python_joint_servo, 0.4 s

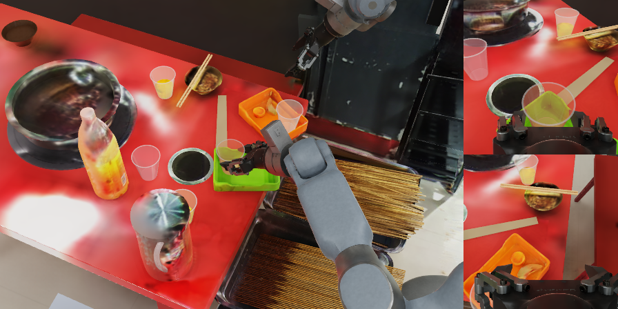R joints 67 41 -126 95 130 -17 16, 614 -345 148, 56 5 -83, 9 -100 0, 102. L joints -1 -69 51 -79 -86 25 -37, 675 -65 55, 69 -32 -65, -42 -91 0, 64. Camera 390 751 1154, 20 -59 -78, -94 -34 1
right.servo_j([1.169, 0.709, -2.200, 1.655, 2.269, -0.297, 0.279])
right.gripper.move(0.102)
left.servo_j([-0.012, -1.207, 0.897, -1.371, -1.493, 0.433, -0.643])
left.gripper.move(0.064)

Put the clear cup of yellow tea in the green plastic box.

right.gripper.move(0.103)
left.servo_j([-0.036, -1.206, 0.942, -1.368, -1.523, 0.405, -0.639])
left.gripper.move(0.078)
